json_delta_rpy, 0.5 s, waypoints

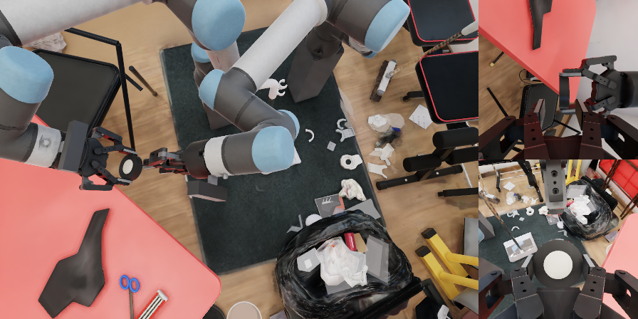R 399 -540 917, 29 58 -76, 91 -42 2, 57. L 429 -467 948, -28 -81 -52, -23 -47 85, 40. Camera 604 -340 1583, -20 7 -98, 33 95 0

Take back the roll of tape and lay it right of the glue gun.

{"right": {"position": {"x": -44.4, "y": -134.7, "z": -43.2}, "rotation": {"roll": -16.4, "pitch": 7.8, "yaw": -1.4}, "grip": 0.42}, "left": {"position": {"x": 10.5, "y": 29.1, "z": 20.1}, "rotation": {"roll": -0.3, "pitch": -0.1, "yaw": 0.0}}}
